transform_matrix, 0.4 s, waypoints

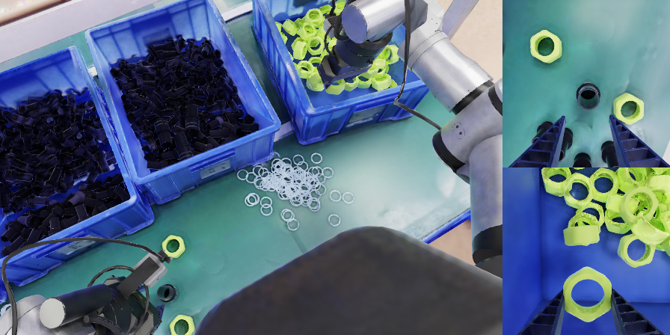R 501 -430 134, 25 -3 -97, -16 -99 -1, 48. L 259 163 108, 12 -32 -94, -94 -35 0, 50. Camera 139 4 862, 33 -18 -92, -48 -88 0
right matrix: 0.955 -0.159 0.250 0.501 -0.156 -0.987 -0.032 -0.430 0.252 -0.008 -0.968 0.134; gripper: 0.048
left matrix: 0.329 -0.937 0.116 0.259 -0.881 -0.349 -0.320 0.163 0.341 0.003 -0.940 0.108; gripper: 0.050

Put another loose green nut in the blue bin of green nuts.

right matrix: 0.941 -0.245 0.234 0.510 -0.238 -0.970 -0.059 -0.435 0.241 0.000 -0.970 0.066; gripper: 0.063
left matrix: 0.329 -0.937 0.116 0.259 -0.881 -0.349 -0.320 0.163 0.340 0.003 -0.940 0.108; gripper: 0.051
